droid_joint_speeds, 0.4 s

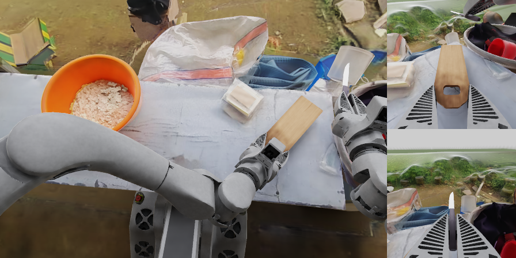R joints -97 -65 20 -123 84 -27 -40, 590 -461 162, 85 -20 -49, -23 -97 0, 15. L joints -16 -3 123 -100 -117 -11 54, 466 -282 56, 59 -48 -65, -64 -77 -1, 75. Camera 240 -76 767, 35 7 -94, 8 -100 -4

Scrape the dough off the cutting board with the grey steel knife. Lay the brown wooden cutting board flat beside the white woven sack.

[0.00, 0.00, 0.00, 0.00, 0.00, 0.00, -0.01, 1.00, 0.04, -0.13, 0.14, 0.14, -0.02, -0.12, -0.06, 0.68]
